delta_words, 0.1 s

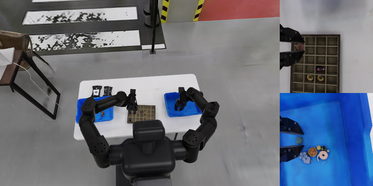R 350 1420 639, 0 100 0, 100 0 -2, 27. L -66 1339 569, -2 100 0, 100 2 -4, 21. Camera 1437, 0 87 50, 100 0 0

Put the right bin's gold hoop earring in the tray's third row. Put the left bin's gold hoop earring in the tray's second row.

R right 0 close 1 L right 63 down 13 near 1 ccw 5 tipright 1 close 4
